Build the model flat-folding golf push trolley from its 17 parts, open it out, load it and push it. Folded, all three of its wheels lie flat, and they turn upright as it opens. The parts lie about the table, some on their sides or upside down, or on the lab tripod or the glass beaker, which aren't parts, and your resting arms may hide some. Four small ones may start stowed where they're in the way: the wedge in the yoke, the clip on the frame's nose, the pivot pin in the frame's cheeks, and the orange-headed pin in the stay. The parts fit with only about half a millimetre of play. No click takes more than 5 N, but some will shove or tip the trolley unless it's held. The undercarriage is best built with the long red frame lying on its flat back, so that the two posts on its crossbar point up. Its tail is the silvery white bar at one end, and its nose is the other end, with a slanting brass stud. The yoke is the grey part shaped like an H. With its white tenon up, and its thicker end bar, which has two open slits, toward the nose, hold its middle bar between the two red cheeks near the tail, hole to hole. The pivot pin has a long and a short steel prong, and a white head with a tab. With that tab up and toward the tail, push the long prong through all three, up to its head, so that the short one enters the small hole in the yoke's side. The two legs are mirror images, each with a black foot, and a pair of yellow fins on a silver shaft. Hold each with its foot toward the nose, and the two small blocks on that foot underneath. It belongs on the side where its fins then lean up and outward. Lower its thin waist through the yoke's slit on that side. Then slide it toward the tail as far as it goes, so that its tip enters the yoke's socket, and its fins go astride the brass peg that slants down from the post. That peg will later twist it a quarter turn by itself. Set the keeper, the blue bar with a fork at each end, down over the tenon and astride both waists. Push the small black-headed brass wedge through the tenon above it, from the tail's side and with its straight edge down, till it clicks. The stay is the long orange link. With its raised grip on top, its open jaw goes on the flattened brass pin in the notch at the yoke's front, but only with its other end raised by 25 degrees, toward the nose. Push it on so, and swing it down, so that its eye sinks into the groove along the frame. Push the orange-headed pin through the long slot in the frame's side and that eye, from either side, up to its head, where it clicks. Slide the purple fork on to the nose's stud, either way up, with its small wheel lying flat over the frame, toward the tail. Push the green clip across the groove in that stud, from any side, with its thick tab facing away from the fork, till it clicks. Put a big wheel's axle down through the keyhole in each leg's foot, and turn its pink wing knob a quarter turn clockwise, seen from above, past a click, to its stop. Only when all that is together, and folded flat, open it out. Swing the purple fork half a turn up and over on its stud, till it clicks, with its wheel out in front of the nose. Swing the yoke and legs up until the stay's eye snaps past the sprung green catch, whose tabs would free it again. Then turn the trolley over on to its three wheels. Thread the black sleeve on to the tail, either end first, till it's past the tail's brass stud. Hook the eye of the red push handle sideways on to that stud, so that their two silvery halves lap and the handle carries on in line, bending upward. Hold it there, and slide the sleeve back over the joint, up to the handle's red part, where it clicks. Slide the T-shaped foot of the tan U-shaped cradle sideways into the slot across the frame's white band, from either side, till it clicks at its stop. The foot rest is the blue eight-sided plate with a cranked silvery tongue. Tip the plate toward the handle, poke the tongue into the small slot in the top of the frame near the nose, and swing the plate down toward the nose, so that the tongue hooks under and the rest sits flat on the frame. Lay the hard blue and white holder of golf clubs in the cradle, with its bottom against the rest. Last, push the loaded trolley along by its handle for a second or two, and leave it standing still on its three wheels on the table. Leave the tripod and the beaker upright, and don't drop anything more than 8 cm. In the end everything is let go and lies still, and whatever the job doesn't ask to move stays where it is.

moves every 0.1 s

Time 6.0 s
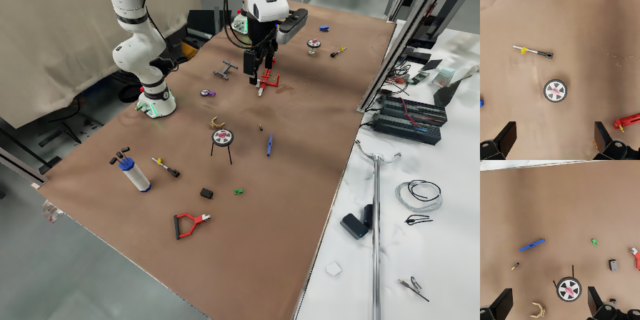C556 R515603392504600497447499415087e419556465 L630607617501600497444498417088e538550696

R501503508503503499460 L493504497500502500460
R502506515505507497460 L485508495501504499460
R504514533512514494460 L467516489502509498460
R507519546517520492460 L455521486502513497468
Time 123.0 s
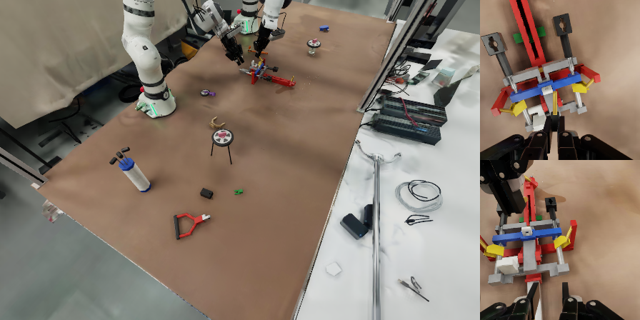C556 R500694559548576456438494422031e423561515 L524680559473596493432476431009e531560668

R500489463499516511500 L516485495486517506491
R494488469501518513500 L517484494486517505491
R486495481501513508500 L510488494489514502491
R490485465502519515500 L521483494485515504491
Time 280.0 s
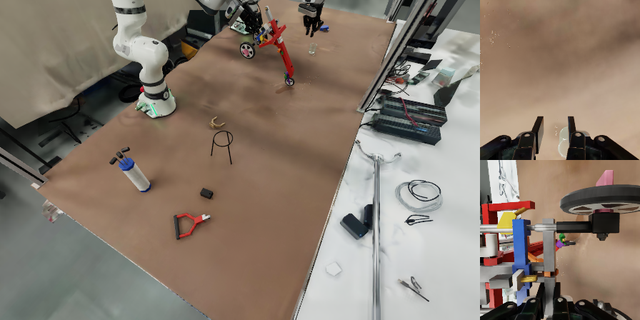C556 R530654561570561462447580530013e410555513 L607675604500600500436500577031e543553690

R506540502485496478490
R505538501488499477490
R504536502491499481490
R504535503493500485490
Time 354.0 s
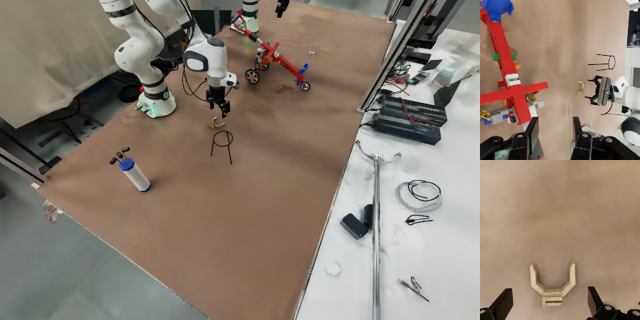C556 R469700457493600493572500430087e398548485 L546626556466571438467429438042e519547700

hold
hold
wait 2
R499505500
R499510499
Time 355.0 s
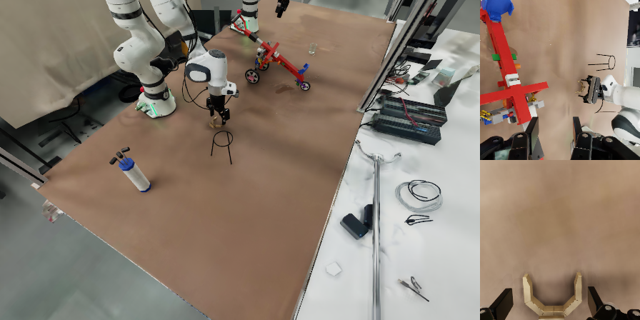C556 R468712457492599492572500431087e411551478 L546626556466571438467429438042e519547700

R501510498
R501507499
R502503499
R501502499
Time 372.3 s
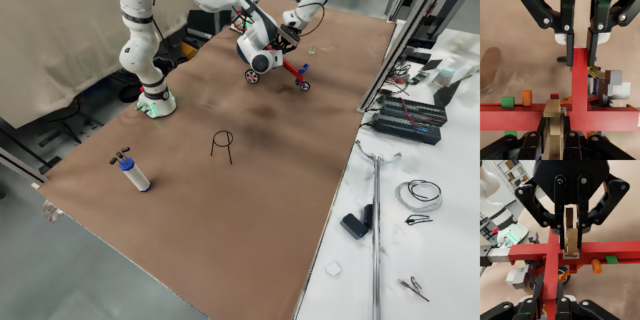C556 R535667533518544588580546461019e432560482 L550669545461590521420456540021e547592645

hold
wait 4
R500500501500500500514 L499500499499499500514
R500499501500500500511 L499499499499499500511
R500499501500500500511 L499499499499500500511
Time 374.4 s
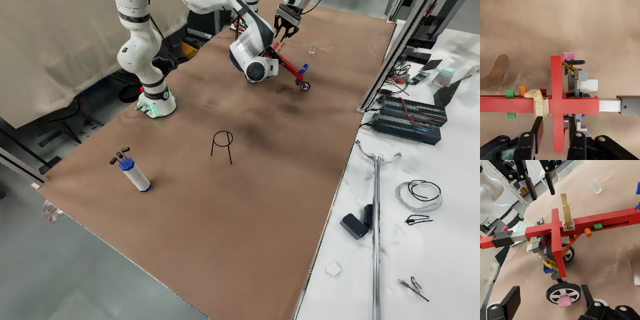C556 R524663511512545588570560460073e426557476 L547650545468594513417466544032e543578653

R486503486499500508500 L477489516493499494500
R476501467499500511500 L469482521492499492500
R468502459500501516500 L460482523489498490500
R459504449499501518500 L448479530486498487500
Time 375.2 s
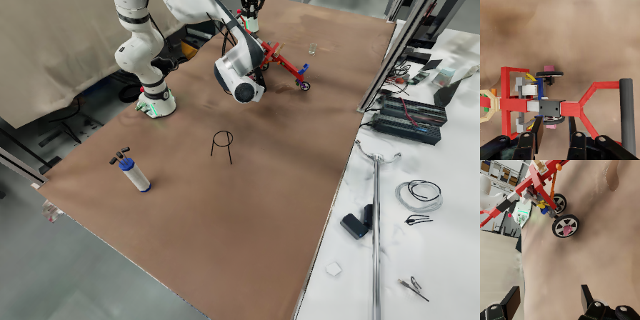C556 R497666476495550587533583455074e423557468 L510631565500598481412509546032e514548697

R462504450497502518500 L453479530488498487500
R463503452496501518500 L455482527488498488500
R463504451496501519500 L456485524488499488500
R462504450496502518500 L478502511494499493500
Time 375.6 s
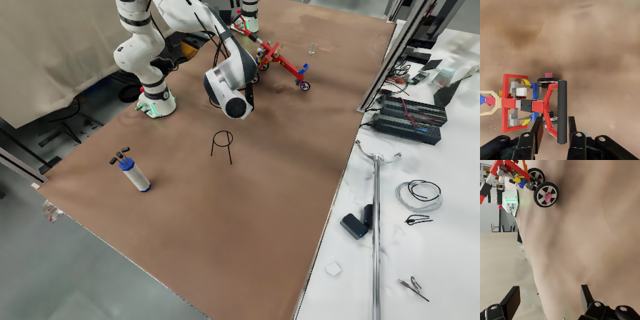C556 R481667455484552584508586449074e424559462 L491624576516592465415531542032e503547715

R463504450496502518500 L498516499
R463504450495502518500 L510515491
R463504450495502518500 L503505495
R463503450494502517500 L497496503
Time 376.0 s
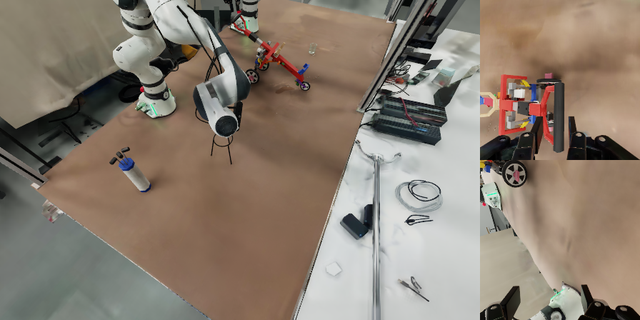C556 R464669434475552581484581443074e427564454 L492627575517592465415532542032e503547714

R462503449494502517500 L500499503
R463503450493502518500 L502502500
R463504450493502518500 L501502500
R463504450493502517500
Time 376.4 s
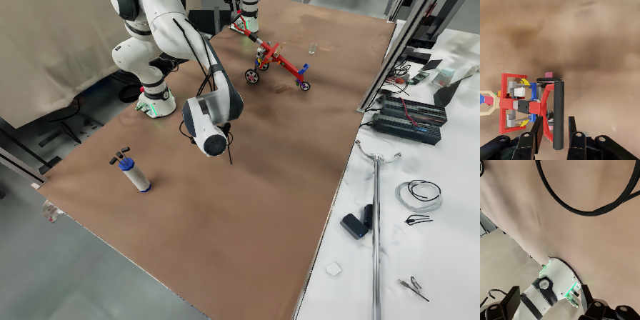C556 R448671413464553577462568437074e430570446 L492627575517592465415532542032e503547715

R463502449493502516500
R463503449492502516500
R464503449491502517500
R464503450491502516500
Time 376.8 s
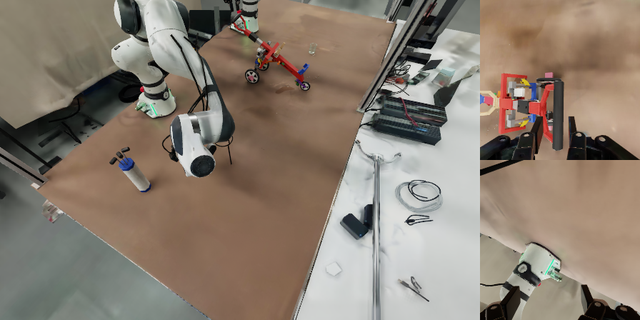C556 R432673392455553572446548431074e432579438 L492628575517592465415532542032e503547715

R464503450491503516500
R463503450491503516500
R463503449490502515500
R464503449490502515500
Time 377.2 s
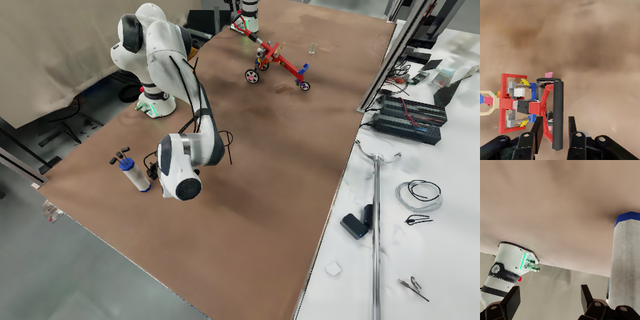C556 R416675371446552567435524428074e432591428 L492628575517592465415532542032e503547715

R463503450489503515500
R463507453490503514500
R464509456490502513500
R478512478494501508500
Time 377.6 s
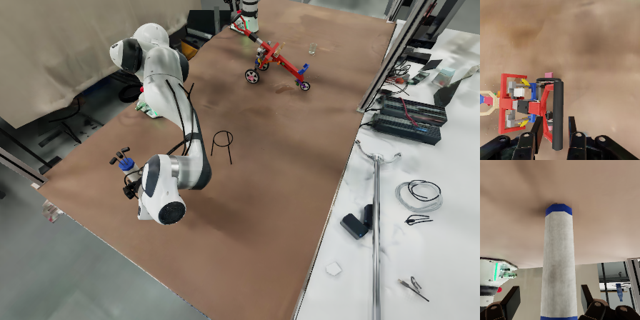C556 R402678354440550562429502429074e429604419 L492628575517592465415532542032e503547715

R490515498
R499509506
R500502502
R500498499
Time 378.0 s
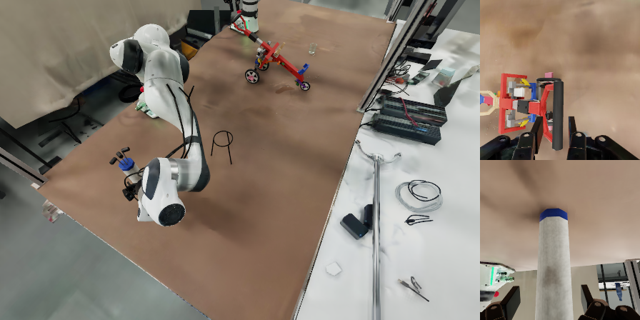C556 R400681354439550561429500429074e429605419 L492628575517592465415532542032e503547715

hold
hold
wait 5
R496502502 L501503499
R493505506500499500500 L502506497
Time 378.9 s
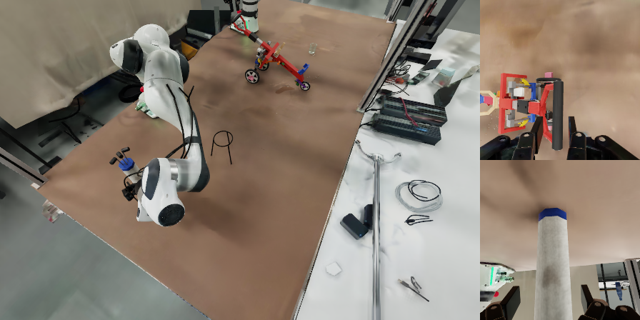C556 R399682355438550561429500429074e429604419 L492628575517592465415531542032e503547714

R485511514500498500500 L503514494
R480515520500497500500 L505519491
R482514518 L504517492
R486510513 L503510494
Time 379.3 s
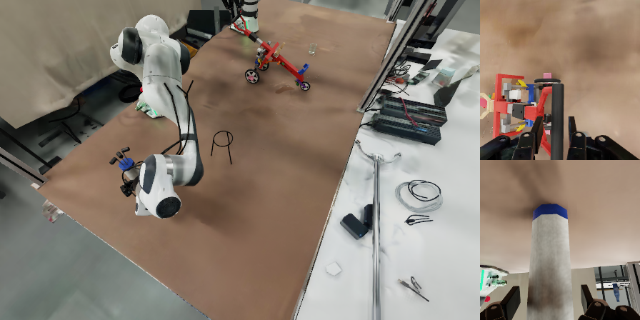C556 R392687361437549560431500427074e431598423 L493635573517592465415531542032e504547710

R493504506 L501504497
R495502504 L501503497
R498501502 L501502497
L501501498
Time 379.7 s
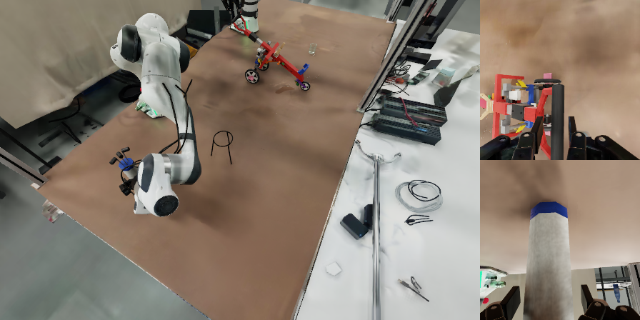C556 R391688362437549560431500427074e431596424 L493636572517592465415531542032e504547710

hold
hold
hold
hold
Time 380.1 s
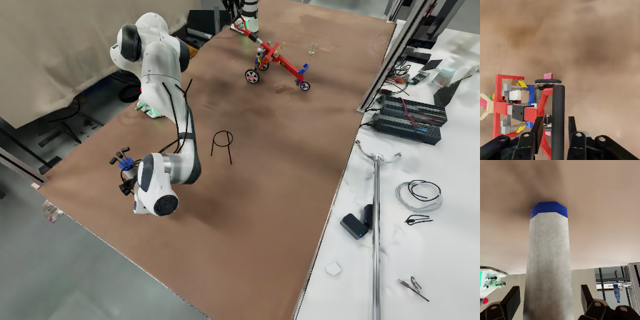C556 R391688363437550560431500427074e431596424 L494636572517592465415532542032e504547709

hold
hold
hold
R500500500500500500460 L500500500500500500468
R500500500500500500460 L500500500500500500468
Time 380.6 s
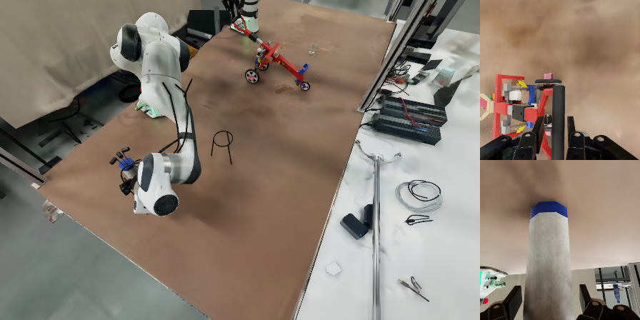C556 R390688363437550559431500427065e431596424 L494636572517592465415532542025e505547709

R500500500500500500460 L500500500500500500471
R500500500500500500460 L500500500500500500480
R500500500500500500460 L500500500500500500486
R500500500500500500460 L500500500500500500486
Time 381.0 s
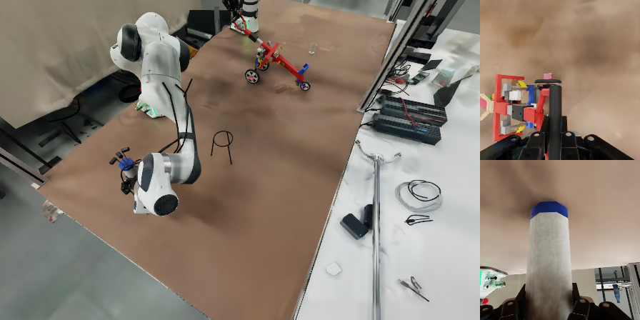C556 R391688363437550559431500427051e431596424 L494636572517592465415532542014e505547709

R500500500500500500460 L500500500500500500486
hold
R500491500
R500482500
R513468510500500498490
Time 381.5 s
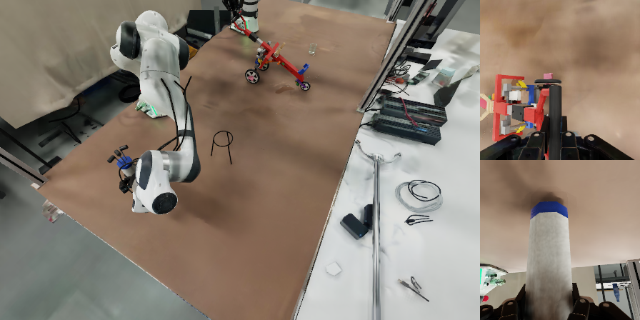C556 R391683363437550559431500427051e430592426 L494636572517592465415532542014e505547709

R524462520499499496490
R538466532497499494490
R543475538496499494490
R545483540496499493490
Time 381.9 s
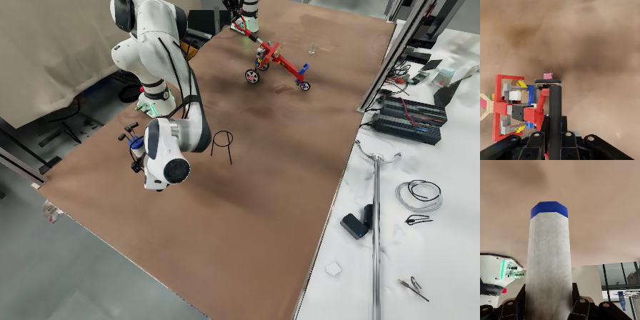C556 R407670375441558556433502426051e430576439 L494636572517592465415532542014e505547709

R546484539496499494490
R546482539496500493490
R546482538496499493490
R546482538496499493490
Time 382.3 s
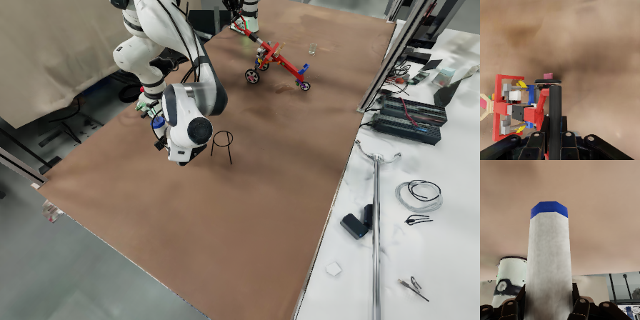C556 R427663392446567551435505425051e425563453 L494636572517592465415532542014e505547709

R547483538496499493490
R547483538496500493490
R546483538496500494490
R546483539496499494490
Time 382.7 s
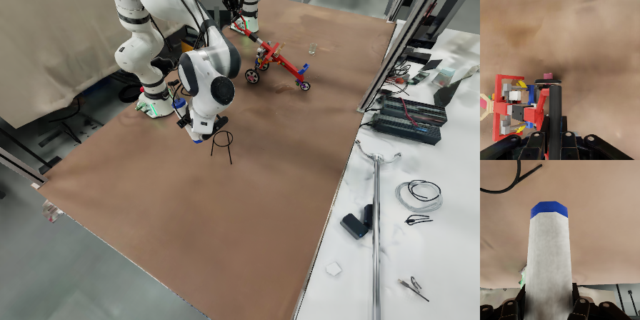C556 R448656408452575546436506423051e418556463 L494636572517592465415532542014e505547709

R546485540496499493490
R545487541496499493490
R545489541496499493490
R546492542495499494490
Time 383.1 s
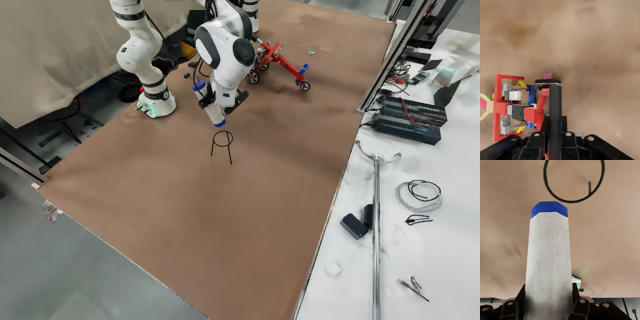C556 R467650425459582539439507421051e412552471 L494636572517592465415532542014e505547709

R545493544496499494490
R543495545496499494490
R543496544496499493490
R543499545496499493490
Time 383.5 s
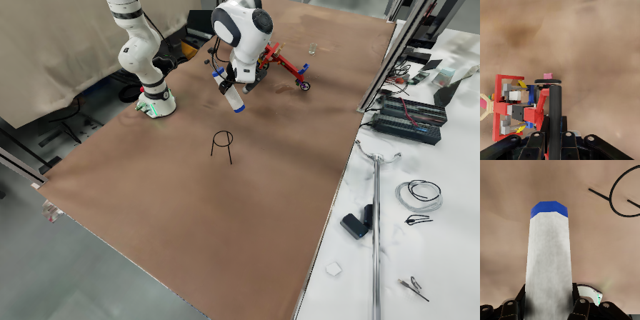C556 R486649444466588533442508419051e410551476 L494636572517592465415532542014e505547709

R543500546496499494490
R543500546496499494490
R544499546495499494490
R544499545496499494490
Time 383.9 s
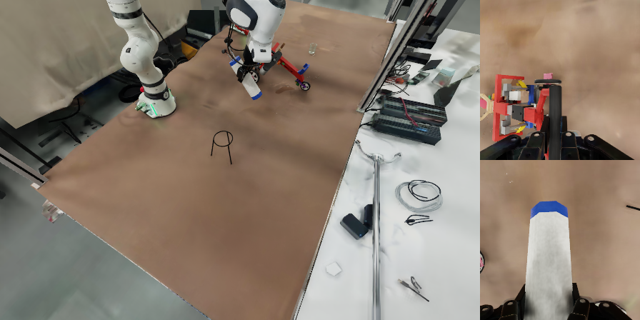C556 R504649464474593526445507417051e412551480 L494636572517592465415532542014e505547709

R544500545496499494490
R544500545496499494490
R544499545495499494490
R544499545495499494490
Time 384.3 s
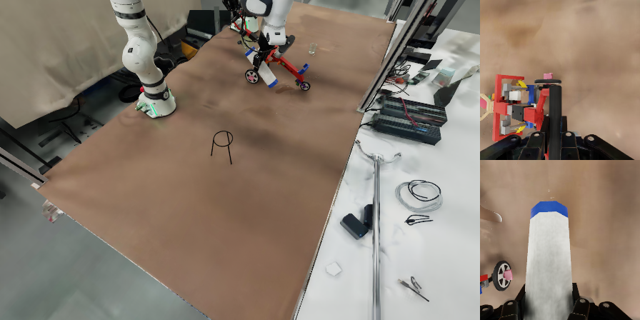C556 R522649484482597519447507415051e419553484 L494636572517592465415532542014e505547709

R545500544495498494490
R544500544495498495490
R545499544495498495490
R545498544495498494490
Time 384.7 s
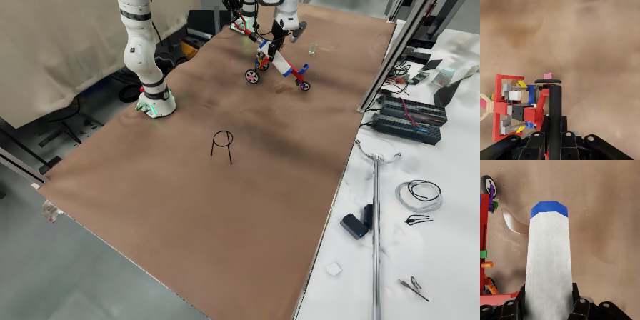C556 R541650504490599511451505413051e430558489 L494636572517592465415532542014e505547709

R545499544495499494490
R544499545495499495490
R545500545495498495490
R545502544495498495490
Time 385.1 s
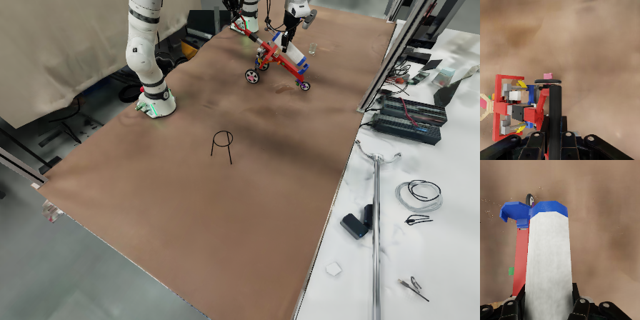C556 R559651523499600504454503411051e442568497 L494636572517592465415532542014e505547709

R543503544494499495490
R528516533496500496490
R514529522498500498490
R503523505
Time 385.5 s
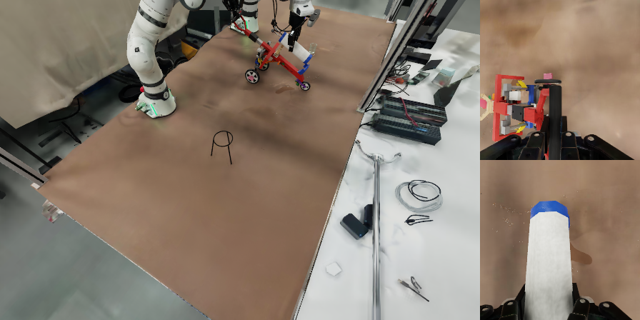C556 R569660536503600499455501411051e451578503 L494636572517592465415532542014e505547709

R502507500
R499496499
R499498499
hold
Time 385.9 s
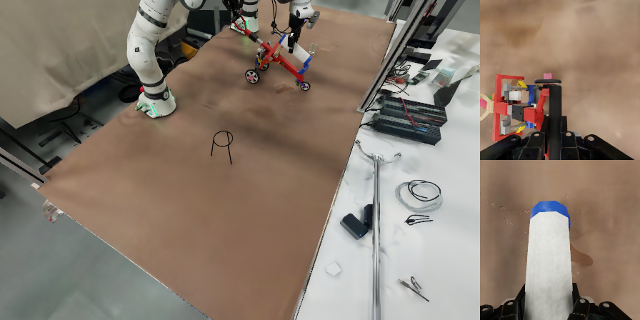C556 R568660536504600499455501411051e451578504 L494636572517592465415532542014e505547709

hold
R501498500
R501498500
hold
hold
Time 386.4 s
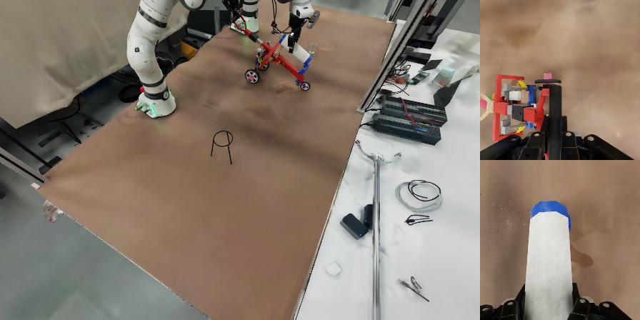C556 R569660536504600499455501411051e451578504 L494636572517592465415532542014e505547709

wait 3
R500502499
R500503499499500499490
R499505500
R498506502
R496509502
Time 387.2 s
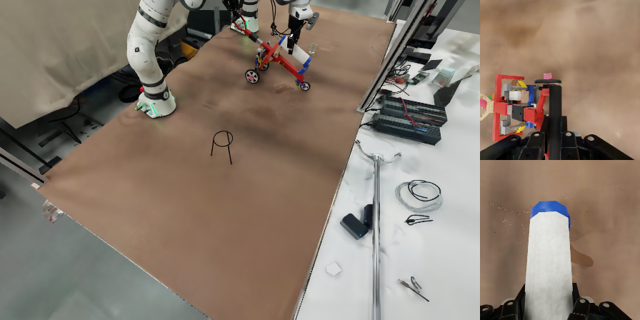C556 R568662536504600498455500411051e451578504 L494636572517592465415532542014e505547709

R496511501
R495513502
R495513503
R495512502
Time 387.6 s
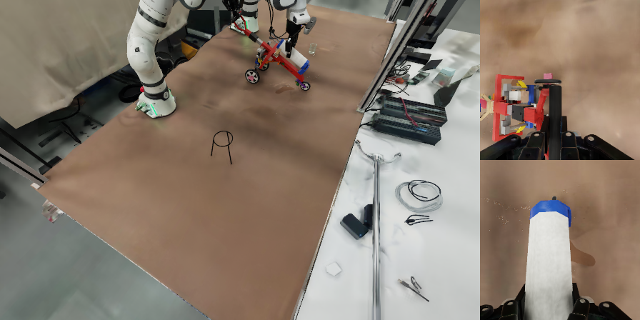C556 R566668537504600498455500411051e450578504 L494636572517592465415532542014e505547709

R496510501
R497507501
R498506501
R499506500
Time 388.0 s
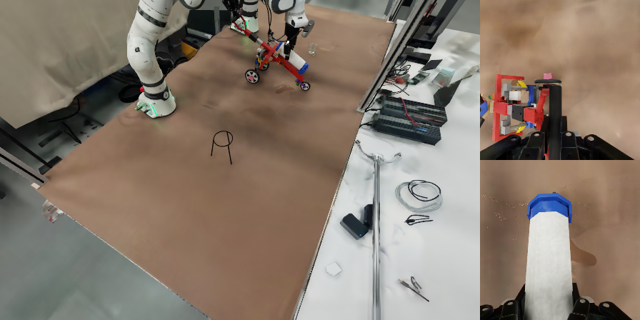C556 R565671538504600498455500411051e450578504 L494636572517592465415532542014e505547709

R500507499
R503505499
R504504498
R503503498
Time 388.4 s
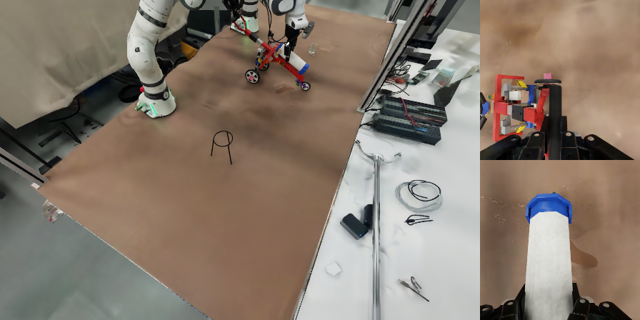C556 R566672537505600498454501411051e450578504 L494636572517592465415532541014e505547709

R501503499
R501503499
R501503499
R501503499
R501503499
R501503499
R501503499
R501503499
R501503499
R501503499
R501503499
R501503499
R501503499500500500515
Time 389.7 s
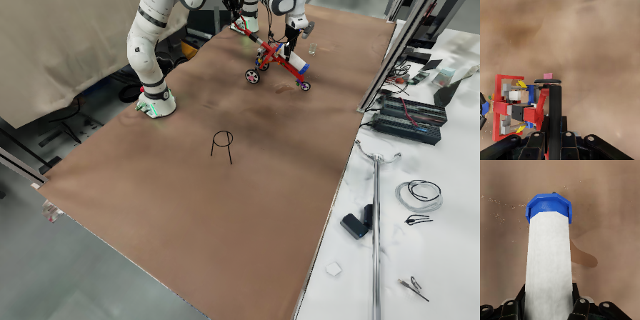C556 R566672538504600498454500411051e451578504 L494636572517592465415532542014e505547709

R501503499500500500515
R501503498500500500515
R501501499501500500509
R500498501 L504500499
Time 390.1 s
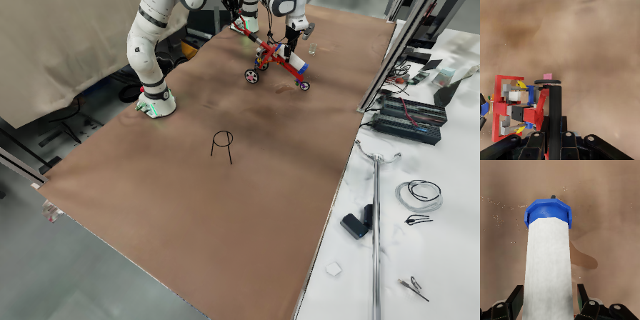C556 R567673537505600499454501411066e451579504 L493636572517592465415531542014e504547709

R499498501 L503500499
hold
hold
hold
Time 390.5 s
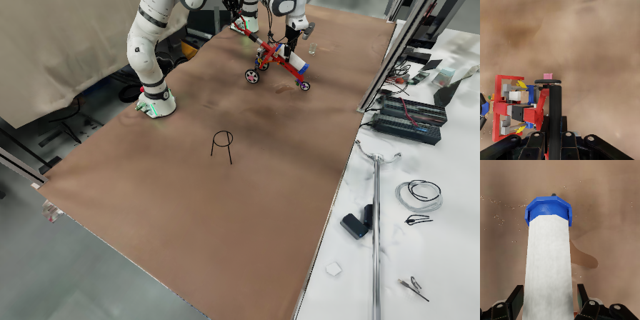C556 R567673537504600499454501411066e451579504 L493636572517592465415531542014e505547709

hold
hold
hold
R499491500
R499482500
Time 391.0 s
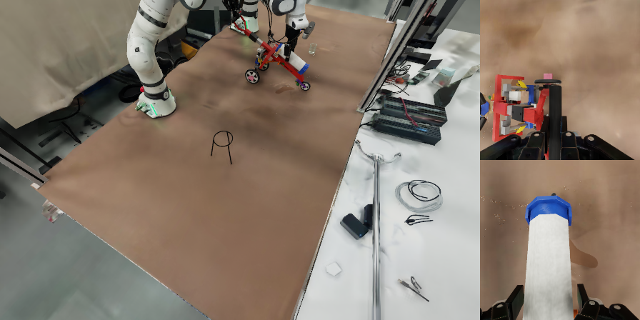C556 R566672537504600499454501411066e451578504 L494636572517592465415532542014e505547709

R496468488
R493462475
R486470455
R481482445
